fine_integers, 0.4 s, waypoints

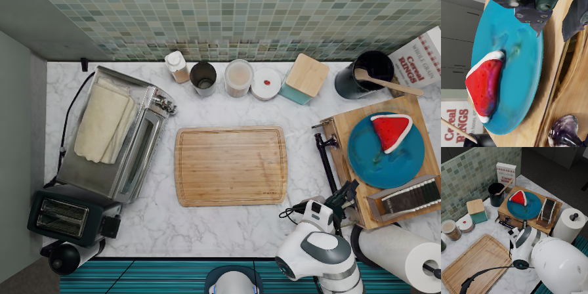R 411 -376 177, 51 -68 -53, -34 41 -85, 22. Camera 496 34 1071, 4 1 -100, 0 -100 -1
41067,-37610,17736,-8237,23738,-13264,2207

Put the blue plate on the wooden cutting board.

44927,-40741,15262,-8026,23410,-13457,2200
